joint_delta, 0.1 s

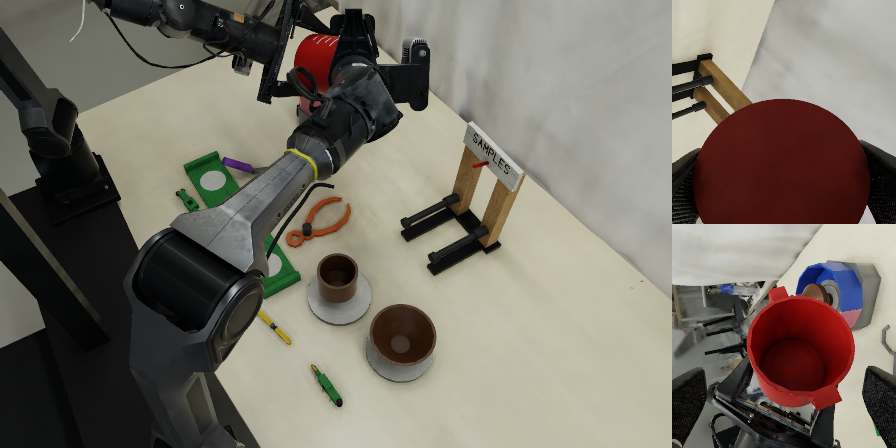R joints 27 97 -88 49 43 31, 394 2 346, 41 75 -51, -24 -45 -86, 98. L joints -25 84 -55 -52 2 -80, 399 101 282, 78 -43 -45, 62 45 65, 88. Camera 48 -518 870, 30 48 -82, 85 -52 1

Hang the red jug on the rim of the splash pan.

R512511494506487508501 L504486500511492490460
